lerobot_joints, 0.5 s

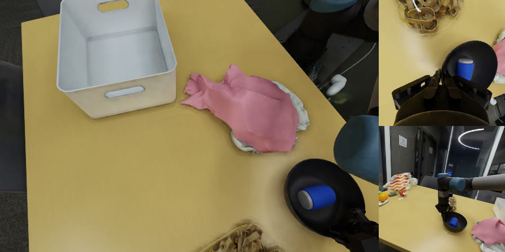R joints -153 -53 73 -100 -97 58, 552 406 55, -10 -18 -98, -49 -85 21, 7. Camera 783 186 552, -30 -34 -89, -75 66 0
{"j1.pos": -152.5, "j2.pos": -53.5, "j3.pos": 73.4, "j4.pos": -99.7, "j5.pos": -96.6, "j6.pos": 58.1, "grip.pos": 8}

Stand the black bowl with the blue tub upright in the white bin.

{"j1.pos": -157.9, "j2.pos": -60.9, "j3.pos": 72.9, "j4.pos": -92.1, "j5.pos": -97.5, "j6.pos": 52.8, "grip.pos": 0}
